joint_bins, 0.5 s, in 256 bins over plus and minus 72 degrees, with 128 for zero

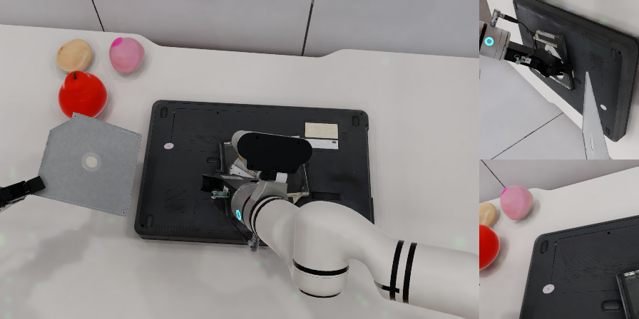R joints 55 115 -152 -71 10 42 101, 406 71 51, 53 38 -75, 14 -92 -37, 0. L joints -46 -71 68 -70 80 102 -251, 323 298 184, 64 -66 -40, 7 56 -82, 2. Camera 109 16 782, 41 3 -91, 7 -100 0

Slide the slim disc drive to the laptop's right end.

124 124 129 124 127 129 130 0 121 126 126 117 126 123 125 0
